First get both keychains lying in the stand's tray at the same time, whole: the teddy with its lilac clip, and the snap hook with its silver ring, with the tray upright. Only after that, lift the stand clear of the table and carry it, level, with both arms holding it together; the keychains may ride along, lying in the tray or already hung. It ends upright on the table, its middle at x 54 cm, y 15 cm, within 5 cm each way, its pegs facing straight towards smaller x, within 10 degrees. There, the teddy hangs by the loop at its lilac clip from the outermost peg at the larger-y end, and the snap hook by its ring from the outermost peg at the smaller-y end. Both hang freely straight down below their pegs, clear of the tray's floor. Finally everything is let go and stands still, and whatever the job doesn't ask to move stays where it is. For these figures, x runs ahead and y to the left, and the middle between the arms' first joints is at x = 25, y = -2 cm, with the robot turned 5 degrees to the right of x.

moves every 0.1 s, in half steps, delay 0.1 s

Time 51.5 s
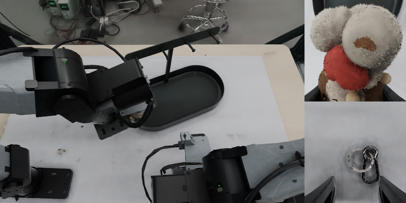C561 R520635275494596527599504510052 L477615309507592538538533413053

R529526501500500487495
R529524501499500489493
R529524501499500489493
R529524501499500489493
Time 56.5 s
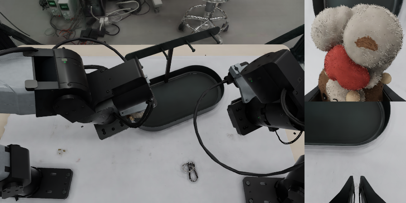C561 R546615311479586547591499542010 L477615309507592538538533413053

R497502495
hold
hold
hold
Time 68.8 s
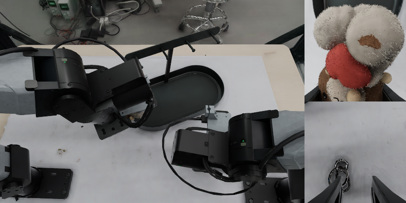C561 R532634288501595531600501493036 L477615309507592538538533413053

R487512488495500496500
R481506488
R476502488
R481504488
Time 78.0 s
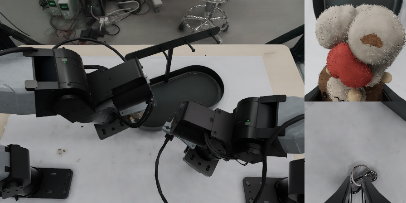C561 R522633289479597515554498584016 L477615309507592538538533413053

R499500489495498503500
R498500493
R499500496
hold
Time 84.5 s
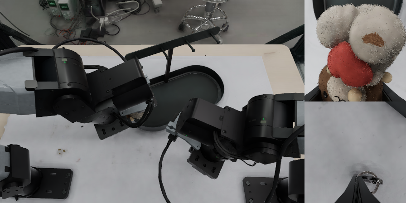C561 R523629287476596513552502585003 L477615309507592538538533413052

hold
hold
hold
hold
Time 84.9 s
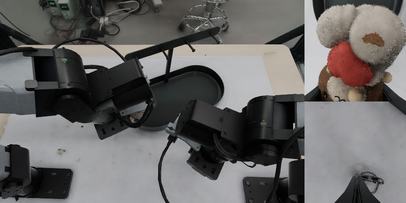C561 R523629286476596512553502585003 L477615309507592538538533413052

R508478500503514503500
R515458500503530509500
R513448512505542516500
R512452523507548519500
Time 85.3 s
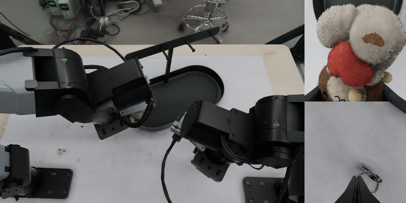C561 R525623286474595516561503579003 L477615309507592538538533413052

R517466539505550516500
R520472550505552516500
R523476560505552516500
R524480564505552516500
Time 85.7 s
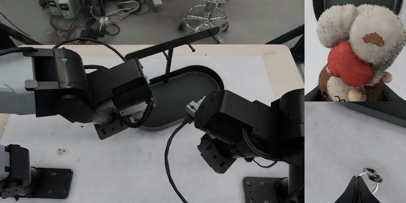C561 R527618291470592526578508563003 L477615309507592538538533413052

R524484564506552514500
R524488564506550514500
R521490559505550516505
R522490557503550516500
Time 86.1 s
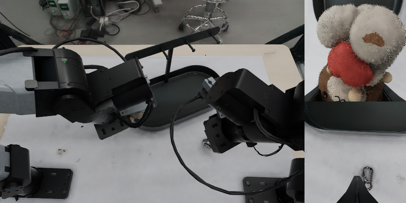C561 R530614301470588536590514541000 L477615309507592538538533413052

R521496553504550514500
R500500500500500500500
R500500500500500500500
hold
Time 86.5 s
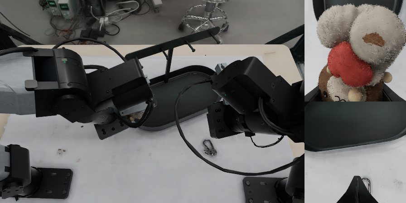C561 R532613305471586541594518529000 L477615309507592538538533413052

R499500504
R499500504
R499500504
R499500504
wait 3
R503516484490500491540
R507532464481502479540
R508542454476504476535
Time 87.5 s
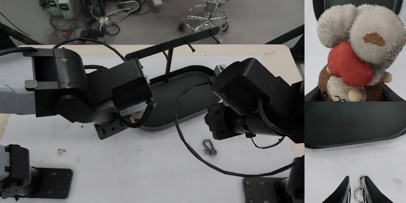C561 R533615303474589538594515529039 L477615309507592538538533413052

R506538456477506478515
R506530462481506481507
R501516475488506490500
R501516475488504492500
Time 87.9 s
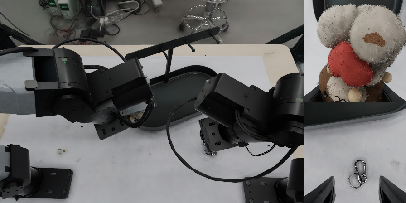C561 R534620297486595529596506527053 L477615309507592538538533413052

R503516476488504490500
R504518474488502490500
R503518476488502490500
R503516476488502490500
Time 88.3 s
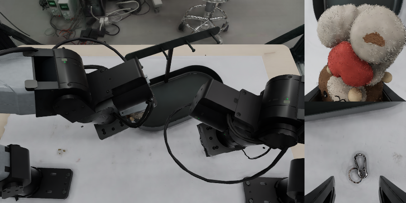C561 R534622295489596525597504526053 L477615309507592538538533413052

R503516476488502490500
R503516476490502491500
R504512480492502493500
R504508487494502494500
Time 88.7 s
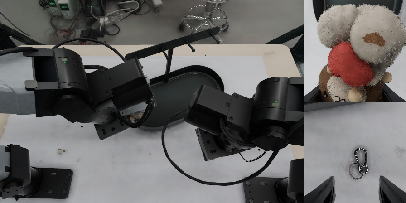C561 R534624293493598521597501525053 L477615309507592538538533413052

R504506489
R503504490
R503504490
R503504490
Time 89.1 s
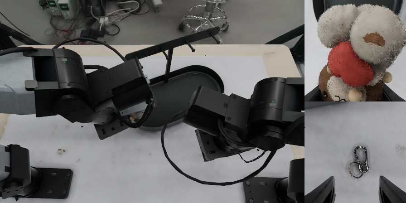C561 R534624292494598520597501524053 L477615309507592538538533413052

R502504492
R501502496
hold
hold
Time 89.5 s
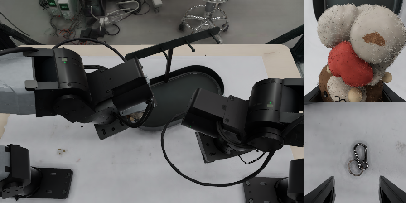C561 R534624291495598519597500524053 L477615309507592538538533413052

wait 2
R499502496507486492495
R499506491512474483495
R500506494517466478490
R502504501520462475490
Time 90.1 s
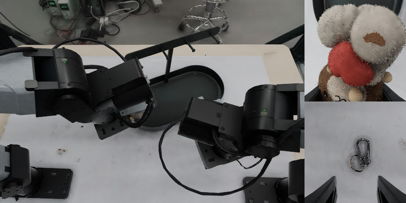C561 R533626288499598520594494534046 L477615309507592538538533413052

R503502505523460474490
R500502506525458472490
R500502506525458472490
R500500506525458472490
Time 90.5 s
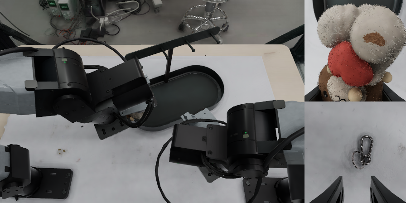C561 R533627286508595529583478552030 L477615309507592538538533413052

R500500508525458474490
R498500508525458474491
R498500506525458474495
R498500506525456472500
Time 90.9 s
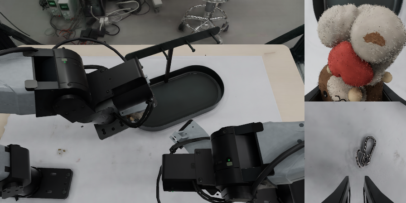C561 R533628284513591539566462565018 L477615309507592538538533413052

R498502508525456474500
R496502511525456474500
R499504516525458474500
R502508521525460474500
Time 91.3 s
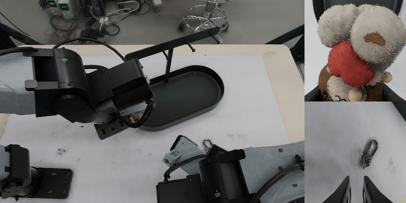C561 R532629283515585550545449573018 L477615309507592538538533413052

R504508522521468479500
R509506519516478484500
R512504516512486489500
R514504515509492492500
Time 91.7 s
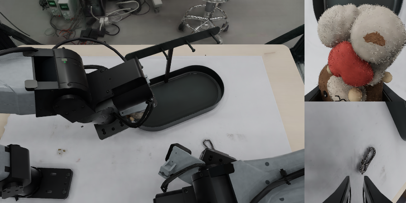C561 R531629284514581557533442575018 L477615309507592538538533413052

R515506513509494492500
R515506513506494494500
R512506510506496494500
R508502507503498497500
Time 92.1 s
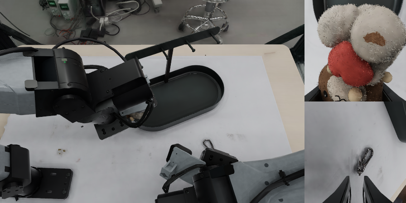C561 R532630285514580559530440574018 L477615309507592538538533413052

R505500504
hold
hold
hold
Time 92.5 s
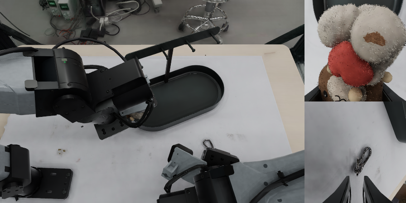C561 R533630285515579560529439574018 L477615309507592538538533413052

hold
R501504504
R501508509
R504506508
R505506512
R505508512
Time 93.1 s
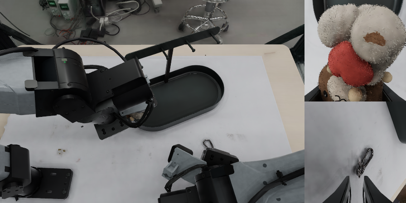C561 R533632286514579560528439574018 L477615309507592538538533413052

R505506512
R505506512
R502508513
R503506511
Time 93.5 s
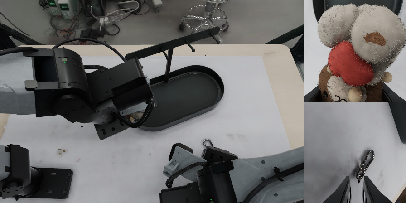C561 R533633287514579560529439574018 L477615309507592538538533413052

R505508512
R505510512
R505508512
R506504508
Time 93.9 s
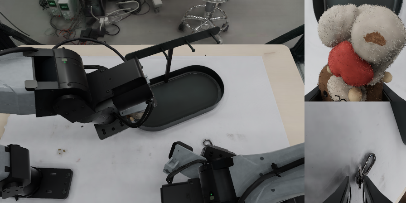C561 R534635289513579559529439574018 L477615309507592538538533413052

R505502506
R503500505
R501500504
R501500504
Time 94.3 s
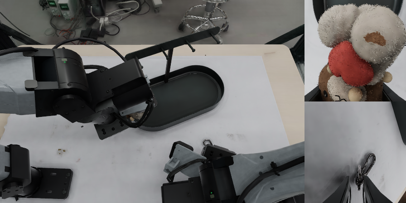C561 R534635289514579560528439574018 L477615309507592538538533413052

hold
hold
hold
hold
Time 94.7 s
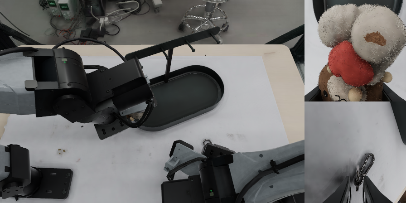C561 R534635289514579559529439574018 L477615309507592538538533413052

hold
R501502503500500500493
R503504505500500500493
R505504504501498498491
R506502502501498498492
R504500499501500498495
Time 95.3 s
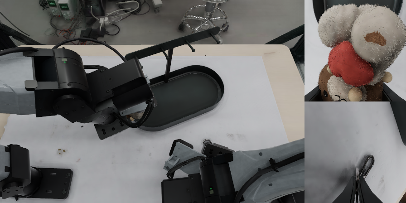C561 R534635290514579560529439574004 L477615309507592538538533413052

hold
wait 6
R499486502
R501472503
R496454507499496504498
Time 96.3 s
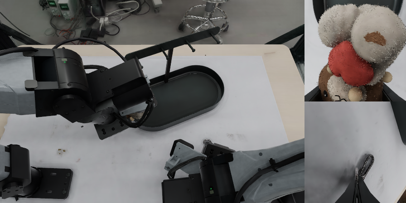C561 R536635290517578560526438574003 L477615309507592538538533413052

R482440511496494511498
R477430520495488517498
R480426525495482517498
R492432539493478515498
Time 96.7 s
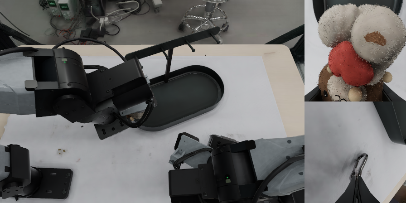C561 R537627293511580559529441576002 L477615309507592538538533413052

R499438550494476513498
R510448562493474510498
R518460562492470506498
R527472561489466501499
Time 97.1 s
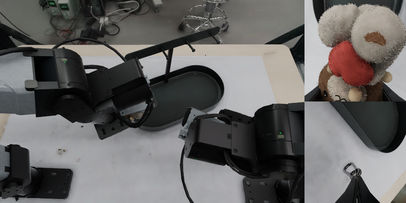C561 R539616304499581559533445577002 L477615309507592538538533413052

R529482555488462498499
R519488552488460498499
R508492549487458500499
R495498551487462500499
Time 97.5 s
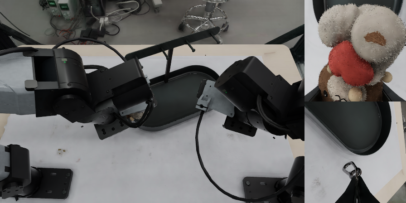C561 R546613316494583556529448580002 L477615309507592538538533413052

R483498553489466503499
R471494558492470506499
R463486564497474510499
R460488554500478513499
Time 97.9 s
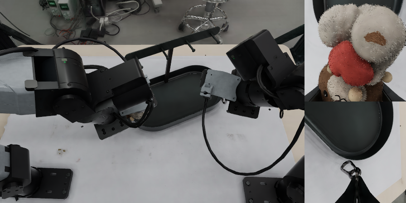C561 R547617326492586550521452585002 L477615309507592538538533413052

R461498542501482511499
R466514527501484511499
R469522519501488509499
R474528511498490508499
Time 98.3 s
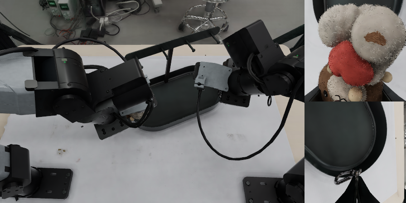C561 R543619332487584552519451585002 L477615309507592538538533413052

R478538504494492505499
R475528507494492505499
R472520508496492505499
R470516509496492505499
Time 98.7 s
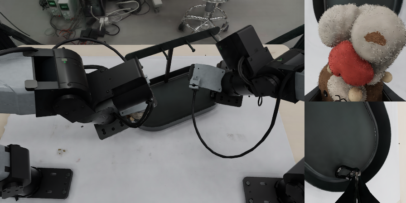C561 R541624334487585551518452586002 L477615309507592538538533413052

R467512513498494506499
R465512512498494506499
R462508515500494508499
R463506518500494508499
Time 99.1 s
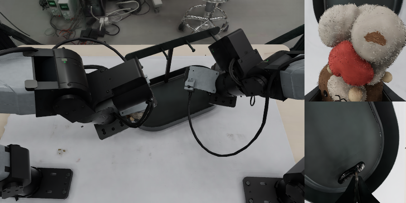C561 R539629336488586549517453586002 L477615309507592538538533413052

R463506518501494509499
R463502518501494509499
R464502514501494509499
R467504511500494508499
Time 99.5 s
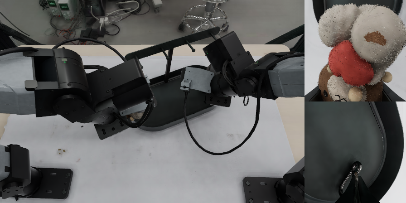C561 R538631338488586550517452586002 L477615309507592538538533413052

R468508507498494508499
R468512502498494508499
R468518501495494509499
R470518495493492508499
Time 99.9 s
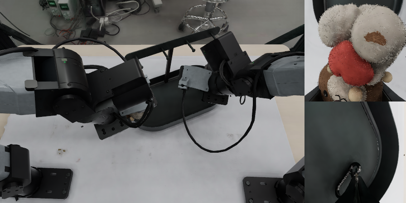C561 R537631340489584553518449584002 L477615309507592538538533413052

R472518489491492508499
R473516487489492509499
R471516485489492509499
R471516485489490509499
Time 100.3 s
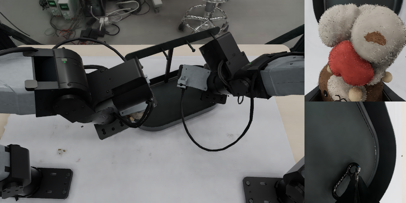C561 R537632341489583554519448583002 L477615309507592538538533413052

R471516485489490509499
R472514483489490509499
R473510485491490510499
R480498491495494509499
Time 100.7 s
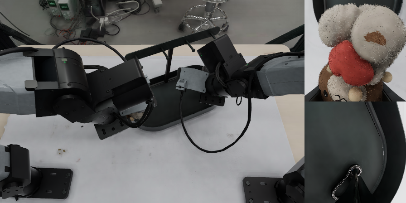C561 R536634340488585552517451585002 L477615309507592538538533413052

R482498492496494507499
R483498495496494507499
R489498496499496504499
R494498498
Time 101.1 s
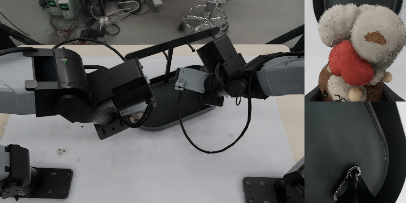C561 R534634339484585550517453586002 L477615309507592538538533413052

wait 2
R503498503
R503498503
R503498503
R503498503
R505498504
R505498504
R503498503
R503498503
R503498503
R503498503
R503498503
R510482501506498502499
R518466502510496503499
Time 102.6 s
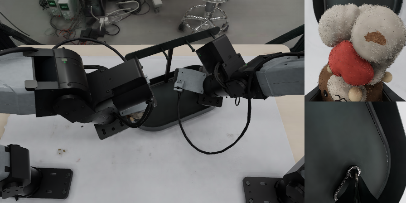C561 R533634339483585549517453587002 L477615309507592538538533413052

R523454505513496506499
R529454507513494506499
R534466513506496502499
R533474515
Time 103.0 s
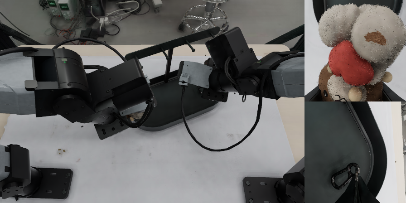C561 R536626341481581555518448584002 L477615309507592538538533413052

R525478520
R514468529505494504499
R500468525509494505499
R497478516507494504499
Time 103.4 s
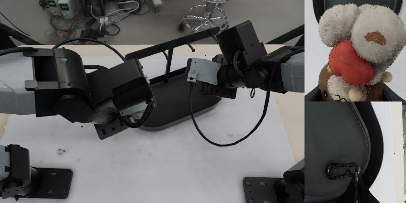C561 R540626342482583553517450585002 L477615309507592538538533413052

R490488505505496504499
R485494500505496504499
R481500494505496504499
R478506489505498504499
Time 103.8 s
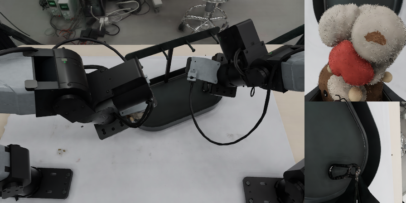C561 R539625342481582553516449585002 L477615309507592538538533413052

R485516483
R492524479
R496528480
R495528482
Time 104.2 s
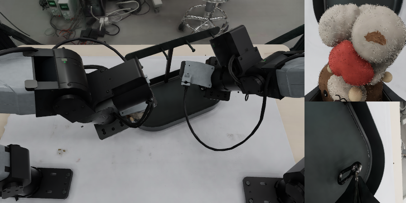C561 R534626340477581555515448584002 L477615309507592538538533413052

R499532483
R500534485
R505534485497504497499
R505538483495502496499
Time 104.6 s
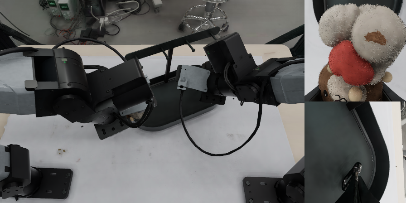C561 R532629339477580556516447583002 L477615309507592538538533413052

R507534485
R506530489
R507526490
R509522490
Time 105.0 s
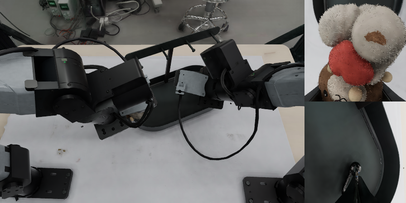C561 R531631338477580556516446583002 L477615309507592538538533413052

R510522488
R510522488495502496499
R510522488495502496499
R510522488
R510520488
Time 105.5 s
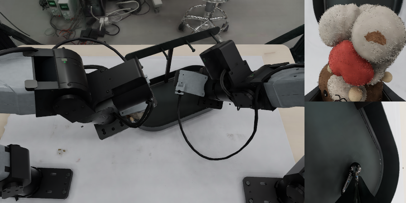C561 R531631338478579557517446582002 L477615309507592538538533413052

R508520488495500496498
R508518488495500496499
R508518488495500496499
R508518488493500496499
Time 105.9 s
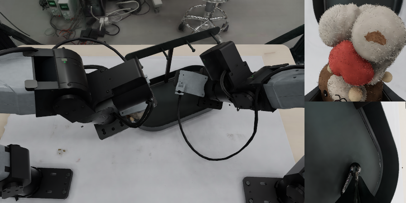C561 R531631338478579557517445582002 L477615309507592538538533413052

R508518488493500496499
R511502491491498495499
R514484496489498494499
R516470501489496494499
R515454511492496498499
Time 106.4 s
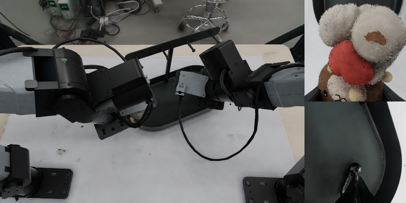C561 R534632336482583552515450585002 L477615309507592538538533413052

R512442521
R503420539510494509499
R501404551517494514499
R503406549517494512499
